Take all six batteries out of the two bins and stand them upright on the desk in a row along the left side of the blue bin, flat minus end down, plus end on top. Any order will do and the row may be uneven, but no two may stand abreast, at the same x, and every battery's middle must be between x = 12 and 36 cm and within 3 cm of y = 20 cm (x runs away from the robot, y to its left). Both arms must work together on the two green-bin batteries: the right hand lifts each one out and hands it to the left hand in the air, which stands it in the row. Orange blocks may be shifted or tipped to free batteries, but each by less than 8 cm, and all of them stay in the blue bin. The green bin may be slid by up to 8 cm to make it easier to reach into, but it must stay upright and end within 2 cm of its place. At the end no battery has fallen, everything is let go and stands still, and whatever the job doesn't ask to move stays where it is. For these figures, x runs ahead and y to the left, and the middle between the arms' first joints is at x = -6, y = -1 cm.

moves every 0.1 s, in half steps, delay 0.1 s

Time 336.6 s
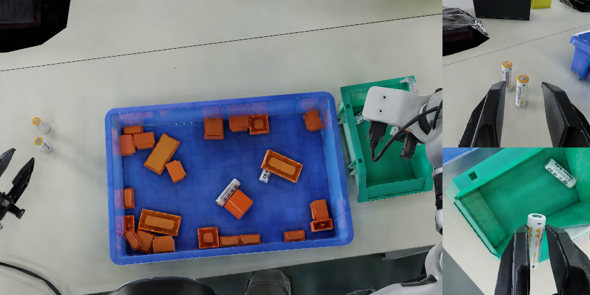C575 R568707312490599512527491596014e565658259 L424714307543518589590498457029e409676232

L492500495
L494498497
hold
hold
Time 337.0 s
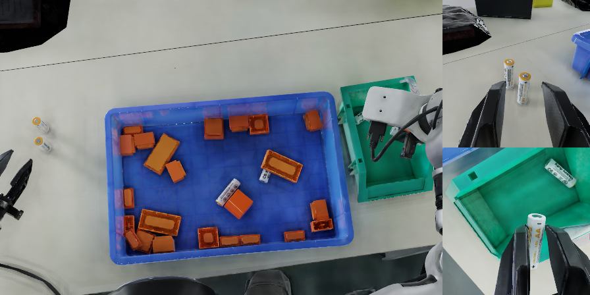C575 R568707312490599512527491596014e565658259 L423714307542518589591498458029e409675232

hold
hold
R495494508502492496490 L506494501494506497506
R489490515505484492490 L512488503490514495506
R480486524507472485490 L526484506481524492500
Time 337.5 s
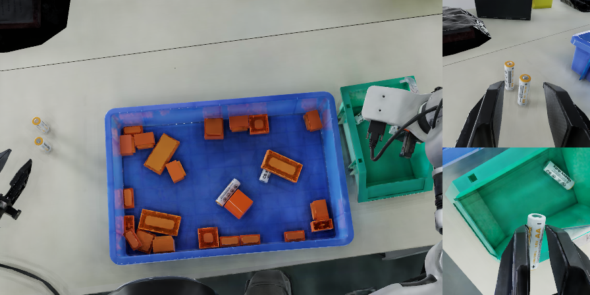C575 R567706313490599513525490596014e564658260 L423713307544518588590497456033e409674232

R473488528508464481490 L537482507475528490500
R461488529508458479490 L549484511469532489500
R457490526508458479490 L559488511467532489500
R449490525510458477490 L567488512467532489500
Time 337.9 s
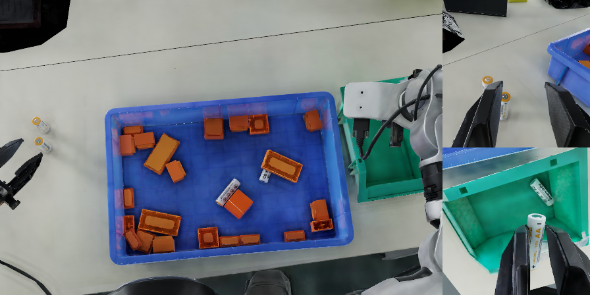C575 R561703318496598517504483598014e563657262 L430708309560526576580487442035e409670235

R445492525512458477490 L571490511467534491500
R438494522514458479490 L575488513469534491500
R434494522514460479490 L575486513469532491500
R428494519516458479490 L565486512470526493500
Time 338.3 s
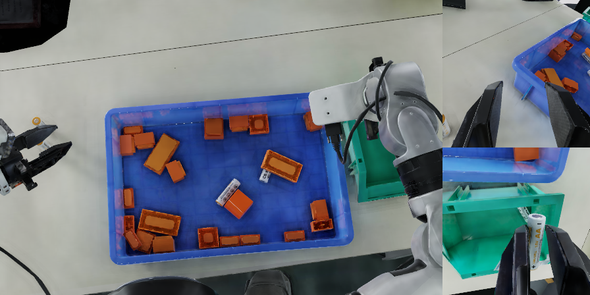C575 R551701322502597524477477595014e561657265 L444703312576532557565471430035e410669242

R426494519516460479490 L559484509472524493500
R426496515516460481490 L549484509476522496500
R422496515518460482490 L543482508480518496500
R422496513518460482490 L536482505484516497500
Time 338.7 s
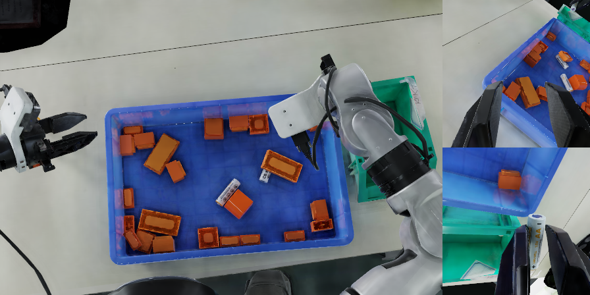C575 R537701325505594532452474584014e558658269 L454699314584535540553459425035e413668250

R419494513520458482490 L532480505486514497500
R419494511520458482490 L530482507488512497500
R419494507520460484490 L528484507488510499500
R419494505522460484490 L522484504490510499500
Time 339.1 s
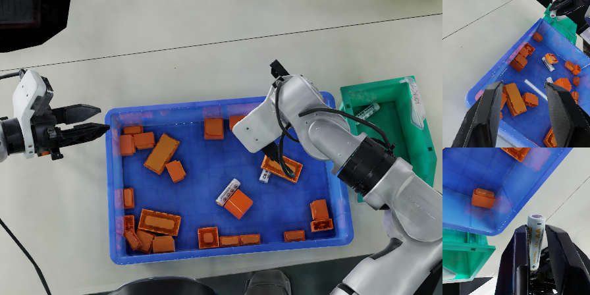C575 R522701327504591542430472566014e553659273 L460696315588536531546453425035e416667256

R419494505522460484490 L520482504492510499500
R419494503522458484490 L518484504492508497500
R422492501522460484490 L518484504494506499500
R422492497523458486490 L516486503494506499500
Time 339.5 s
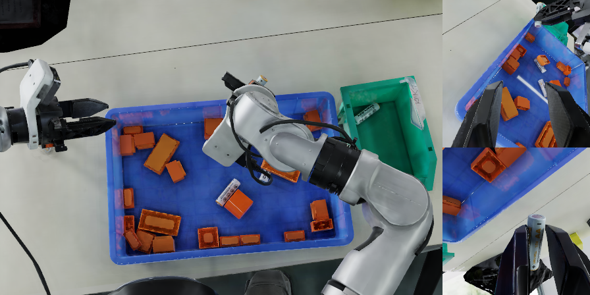C575 R508701327501585552415474545014e547659277 L462693315590536525542449425035e418666259

R422492495523458486490 L516486501496506500500
R425490491523458486490 L514488501496506500500
R427490489523458486490 L512488501498506500500
R431488488521458486490 L514488503
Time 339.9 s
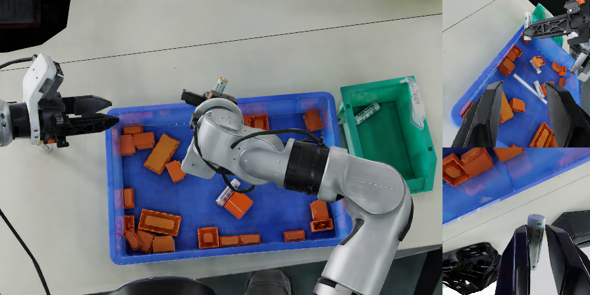C575 R494700325493579561405477519014e542660280 L464691315591536522540447425035e420665261

R433488486521458488490 L512490503498504500500
R437486482521456488490 L514490501496506500500
R444488479521460488490 L512490501496506500500
R461488484517470492490 L510492501
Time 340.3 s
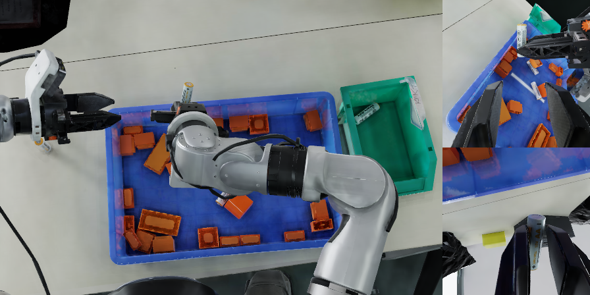C575 R483699322484573566402484493014e537659282 L465690316591536520538446425035e421664262

R467488485515474493490 L510492501
R471488485514474495490 L512492501
R469486485514476495490 L512490501
R473488485512478495490 L512490501
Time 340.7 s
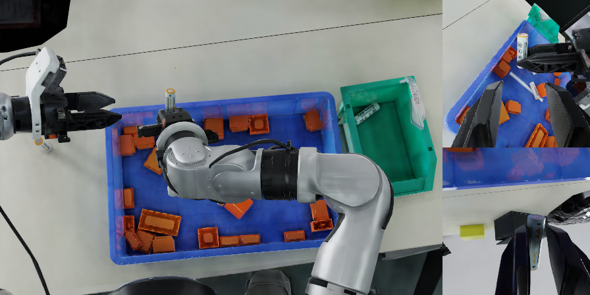C575 R478698319477570568403489478014e536658282 L465690316591536520538445426035e421664263

R477488488511480495490 L512490501498504500500
R481490486510482497490 L512490501
R481488486510482497490 L512492501
R481488486510482497490 L510494501
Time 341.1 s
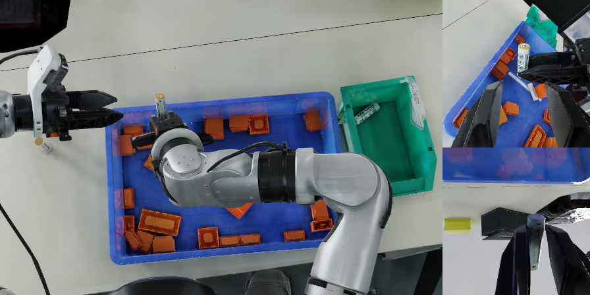C575 R475697317472567568406493468014e535657282 L466689316592536519537444426035e422664264

R485488491508484497490 L510492501
R488492495506490499490 L510492501
R492492497504494500490 L508494501
R494494499 L508494501
